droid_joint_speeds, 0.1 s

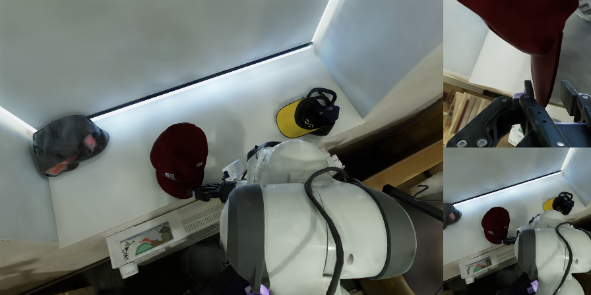R joints -44 33 0 -139 92 110 66, 447 -126 37, 72 61 -34, 13 -59 -80, 36. Camera 224 -66 900, 30 -26 -92, -66 -75 0

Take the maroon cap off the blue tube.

[0.01, -0.01, 0.00, -0.01, 0.02, 0.01, 0.01, 0.63]
